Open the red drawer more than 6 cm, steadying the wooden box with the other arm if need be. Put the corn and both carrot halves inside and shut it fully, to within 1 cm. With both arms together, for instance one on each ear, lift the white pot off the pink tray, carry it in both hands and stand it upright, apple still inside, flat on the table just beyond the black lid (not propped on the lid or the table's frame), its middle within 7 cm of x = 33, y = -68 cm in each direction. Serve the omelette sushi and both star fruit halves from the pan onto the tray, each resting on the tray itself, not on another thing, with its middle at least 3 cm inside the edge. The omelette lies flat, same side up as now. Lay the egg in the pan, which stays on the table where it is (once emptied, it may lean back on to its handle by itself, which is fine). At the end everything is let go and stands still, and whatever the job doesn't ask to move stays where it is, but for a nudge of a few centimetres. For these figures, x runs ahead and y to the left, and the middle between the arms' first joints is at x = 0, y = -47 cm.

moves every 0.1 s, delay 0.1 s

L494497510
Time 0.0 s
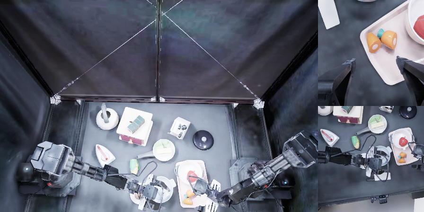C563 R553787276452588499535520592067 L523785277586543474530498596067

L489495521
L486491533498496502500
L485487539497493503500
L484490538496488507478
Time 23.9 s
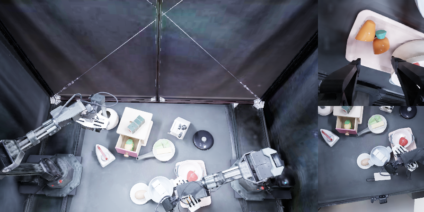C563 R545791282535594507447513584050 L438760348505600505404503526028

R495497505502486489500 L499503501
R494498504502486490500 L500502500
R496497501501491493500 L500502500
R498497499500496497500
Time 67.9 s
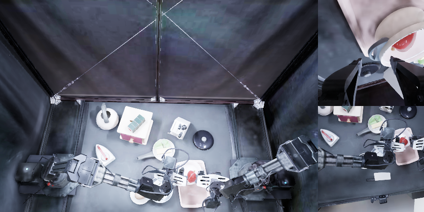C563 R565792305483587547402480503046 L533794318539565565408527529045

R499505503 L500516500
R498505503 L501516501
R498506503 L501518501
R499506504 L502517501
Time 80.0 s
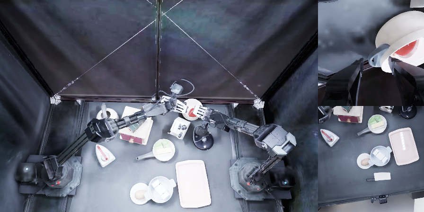C563 R572793386498587549407481531040 L544798407554566553419524553039

R495458490 L479463497
R487457485500503501500 L471467496
R481459480499505501500 L465472495
R479462478499508501500 L461477496500499500528
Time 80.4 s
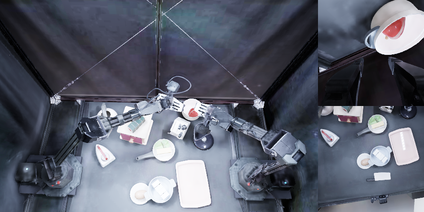C563 R569779382500588548408481535040 L536787404555565552419524554039

R479464477498510501500 L462479495500499500528
R485474484499507501500 L473487497500498500515
R484476482499506500500 L473489497
R481473480499508501500 L469488494
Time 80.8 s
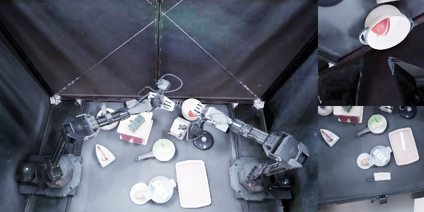C563 R564770377506589546413482546040 L526780401555565553419524554066

R484478483499506500500 L475490496
R481479481499506500500 L473489498
R479478478498509500500 L468490495
R483484482498507500500 L474493497
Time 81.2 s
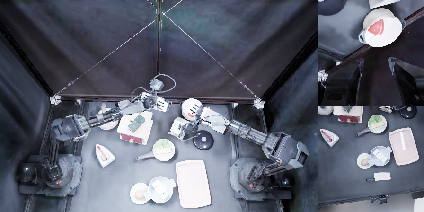C563 R558762370510589544418482555040 L517775398555565553419525553066

R480486479498506500500 L473491497
R477484477498508500500 L469491494
R481489480499506500500 L475494496
R478490478499506500500 L474494497
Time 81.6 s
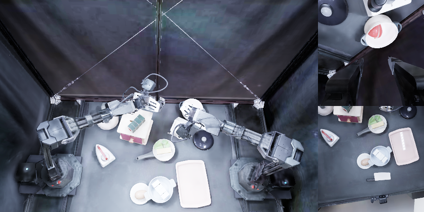C563 R551757364514590541424484563040 L508769396555564553419525553066

R474490476498509500500 L470495495
R478492480498506500500 L476497497
R477495478498506500500 L487502501
R473496476498508500500 L494508502
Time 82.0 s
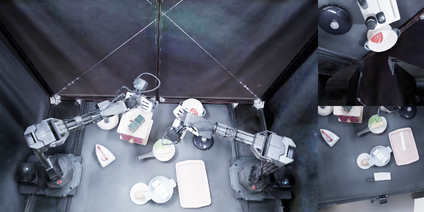C563 R543755358518591537430485570040 L501766394555564554419525553066

R477497479499506500500 L497509502
R475500478499506500500 L497509503
R472503477499509501500 L497508503
R479503481499507500500 L498508502
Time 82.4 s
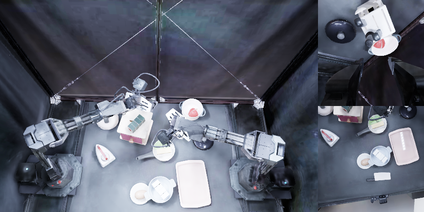C563 R534755351522592534439486578040 L501766394555564553419525553066

R477506480498506500500 L499505502
R473510479498508501500 L499507501
R478508483498506501500 L499506500
R478511482498506501500 L499505500
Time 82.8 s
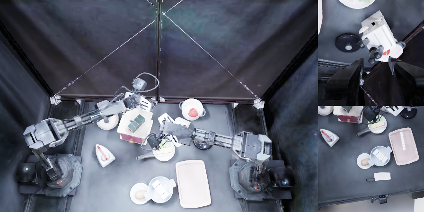C563 R526759345525592529446488583040 L500767394554565553419525553066

R476516482498509501500 L500503501
R482512484499506500500 L500502500
R481515484499506500500
R479520483498508501500
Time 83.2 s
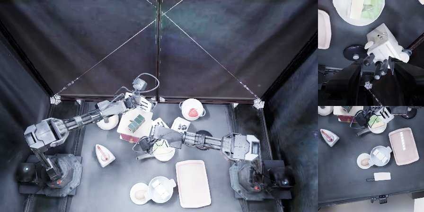C563 R519765341528593525454490588040 L500768394554565553419525552066

R484516486499506501500
R484517486499506501500
R482523486498508501500
R486517488499506501500
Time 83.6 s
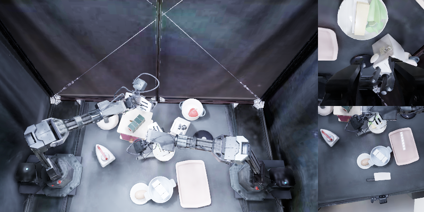C563 R513774338531593520464492593040 L500768394554565553419525552066

R488517489499506501500
R489517489499506501500
R488519488498506501500
R491512491499504502500
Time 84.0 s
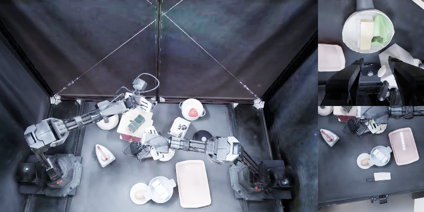C563 R510782336533593516472494596040 L500768394554565553419525552066

R492508492499503502500
R493507493500502502500
R494507493500502501500
R494505493500502501500
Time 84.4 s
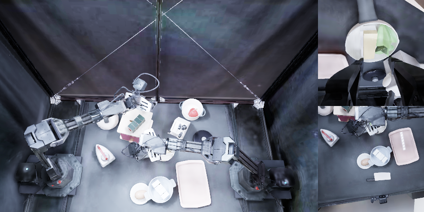C563 R509787335533593514476495597040 L500768394554565553419525552066

R494502493
R495501494500501502500
R495501493500501502500
R495501493500502502500
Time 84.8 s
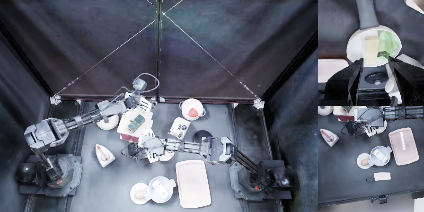C563 R508789334534593512479495598040 L500768394554565553419525552066

R496501494
R496499494
R497497495
R497496495
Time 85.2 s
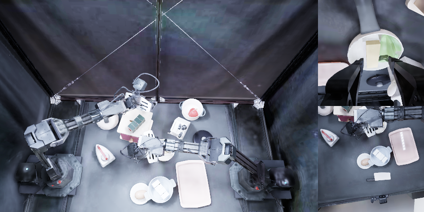C563 R507791334533594512480495598040 L500768394554565553419525552066

R497495495
R497495495
R498494495
R497495496
R498495498
R499495500
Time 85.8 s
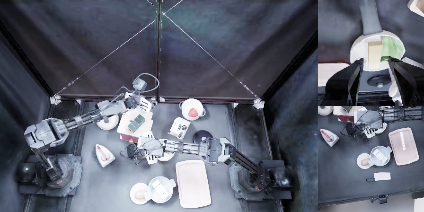C563 R507791333533594512480495598040 L500768394554565553419525552066

R499495500
R499496499
R500496501
R500498500
hold
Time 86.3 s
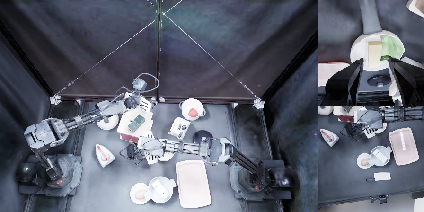C563 R507790333532594512480494598040 L500768394554565553419525552066

hold
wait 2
R500506500
R500511501
R501514501
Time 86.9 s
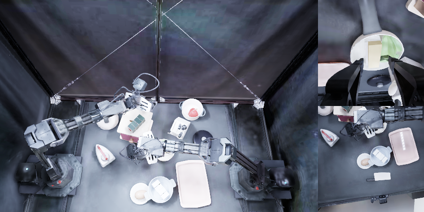C563 R506790333531594512480494598040 L500768394554565553419525552066

R503515500
R503516500
R504516501499500497500
R504517501499500497500
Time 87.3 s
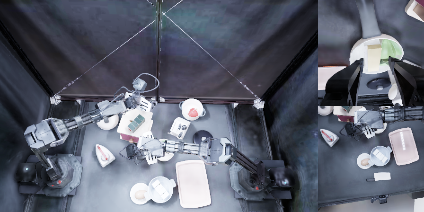C563 R505791333530595513480493598040 L500768394554565553419525552066

R505519500499500496500
R504519501499500497500
R505518502499500497500
R505516502499501497500
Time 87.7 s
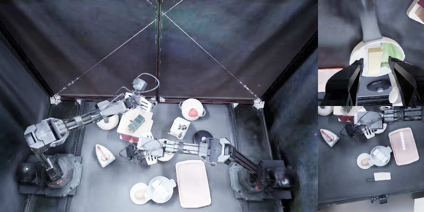C563 R505794333530595512479494598040 L500768394554565553419525552066

R506514502500501496500
R506513502500501496500
R505513502499500497500
R505512501499500497500
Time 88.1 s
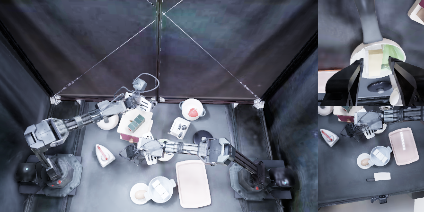C563 R505795333530595512480494598040 L500768394554565553419525552066

R504508502
R503505502500500498460
R502503502500500499460
R501502501500500499475
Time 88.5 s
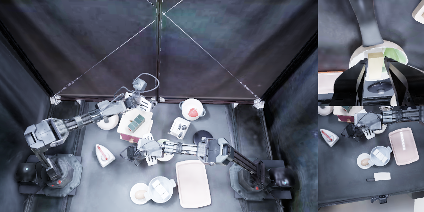C563 R506797333532594512480495598025 L500768394554565553419525552066

R501501500500500500476
R501501500500500500476
R501501500500500500476
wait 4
R501488500
R501477500
R506466496
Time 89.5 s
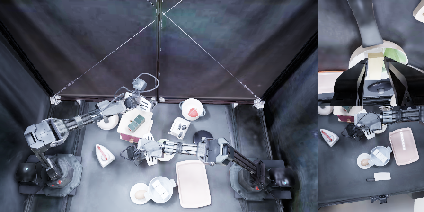C563 R507796333535593511480496598025 L500768394554565553419525552066

R507457493
R516462485500499504490
R525473479
R518483481
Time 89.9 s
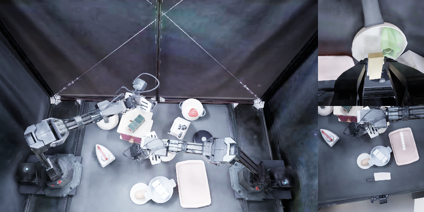C563 R514787330535593511480496598025 L500768394554565553419525552066

R519489479
R525492476
R518492481
R520494479
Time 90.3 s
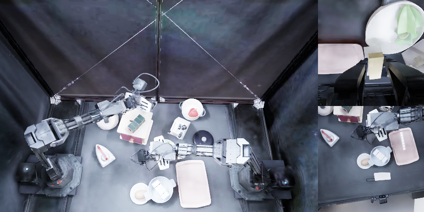C563 R522785324534593511480496598025 L500768394554565553419525552066

R525497477501499502490
R519496481
R520499481
R525503479
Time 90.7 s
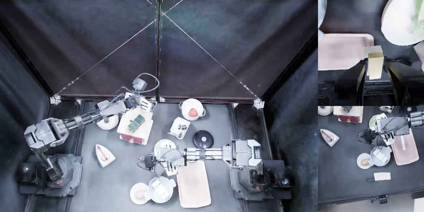C563 R530786318534593512479495598025 L500768394554565553419525552066

R519502483
R516506484500498501490
R516510485
R514510487
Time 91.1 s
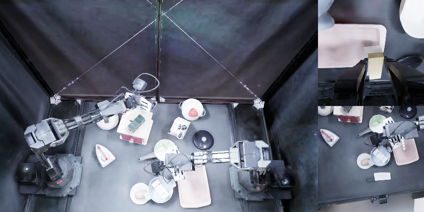C563 R537789314534593512479495598025 L500768394554565553419525552066

R507510491
R502511494
R500511495
R500508496
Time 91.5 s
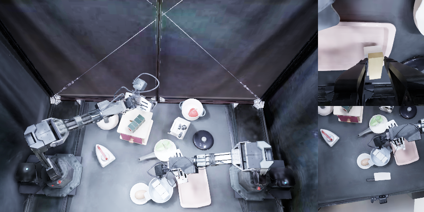C563 R539793312533594512479495598025 L500768394554565553419525552066

R499508496
R500509496
R500510496
R500509497
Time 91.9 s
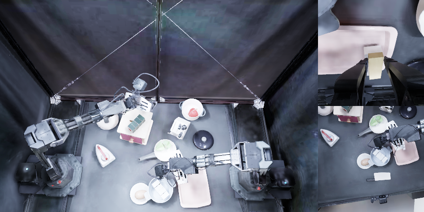C563 R539795312532594512479495598025 L500768394554565553419525552066

R500509496
R500509496
R500507496
R500504496
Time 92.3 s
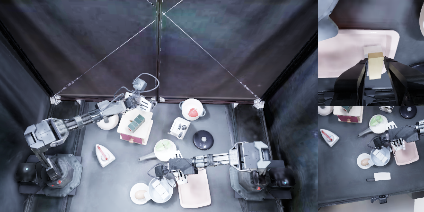C563 R539797312532594512479495598025 L500768394554565553419525552066

R501503496
R500503496
R501503496
R500503497
R500503497500499500514
R500502498500499500511
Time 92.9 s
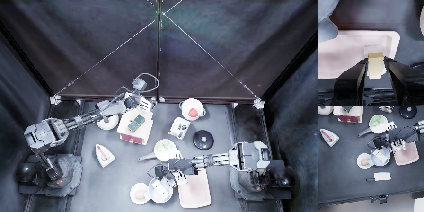C563 R539797312532594512479495598026 L500768394554565553419525552066

R501502497500499500509
hold
hold
hold
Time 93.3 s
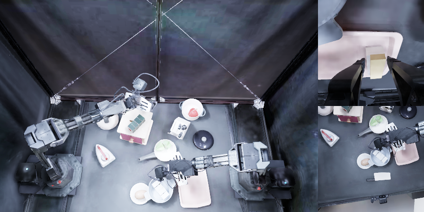C563 R540798311532594513478495597035 L500768394554565553419525552066

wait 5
R499489499
R497478498
R488474506503496505500
R478474514505492510500
R472481521508488514500
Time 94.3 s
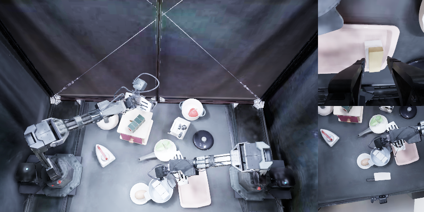C563 R539793312530594516475492596035 L500768394554565553419525552066

R469486525509486515500
R469490527510485516524
R471492527510486515524
R472494529510486515513
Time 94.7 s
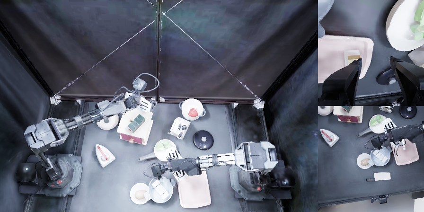C563 R530790319510595530461476589058 L500768394554565553419525552066

R473495529510486515500
R483495522507491510500
R484495519506492509500
R485496519506492509500
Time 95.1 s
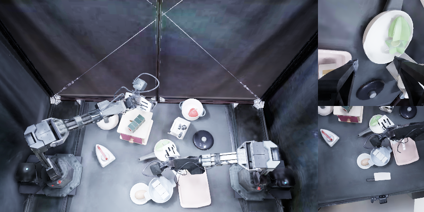C563 R524790326493592539454463580059 L500768394554565553419525552066

R484496519506492509500
R489496515504495507500
R491496513503497506500
R492496512503497505500
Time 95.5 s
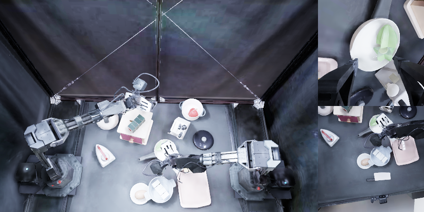C563 R520791330482589542450455574059 L500768394554565553419525552066

R492495512503498505500
R493497510502498504500
R494497510502498504500
R493497510502499504500
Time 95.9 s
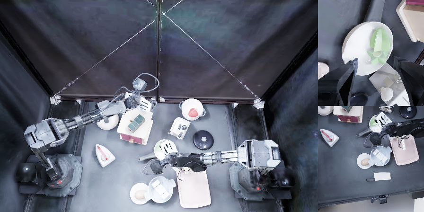C563 R518790332477587544449451571059 L500768394554565553419525552066

R494498509502499503500
R495498509502499503500
R497499508
R499500506
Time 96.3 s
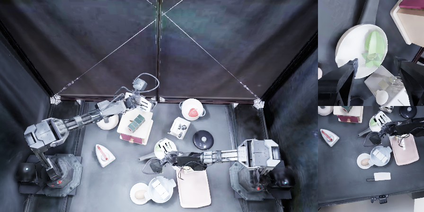C563 R517790334473585545449448569059 L500768394554565553419525552066

R500500505
R500500504
R500500504
R500500503
